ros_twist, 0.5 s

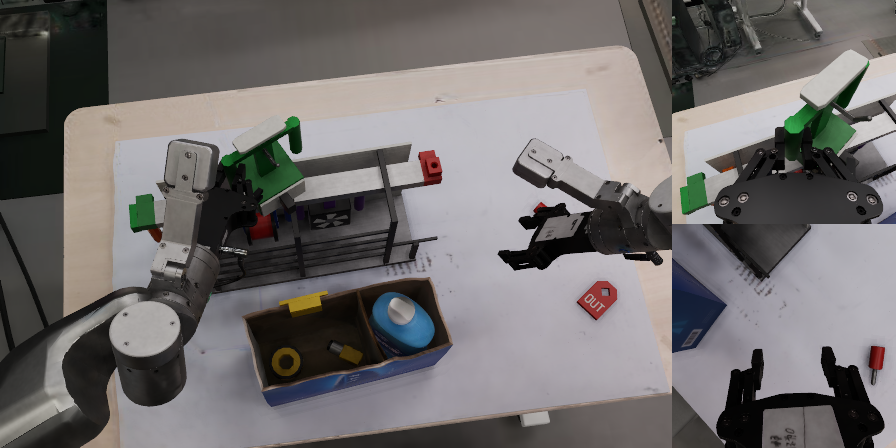R 456 -297 149, 28 44 -85, 75 -66 -10, 52. L 526 60 297, 86 -28 -43, -31 -95 0, 14. Camera 175 -16 1030, 35 -5 -93, -13 -99 0

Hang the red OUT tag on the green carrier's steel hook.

right_twist: {linear: {x: -0.081, y: -0.193, z: -0.127}, angular: {x: -0.51, y: 0.36, z: -0.28}}
right_gripper: {position: 0.067}
left_twist: {linear: {x: 0.000, y: 0.000, z: 0.000}, angular: {x: 0.00, y: 0.00, z: 0.00}}
left_gripper: {position: 0.000}
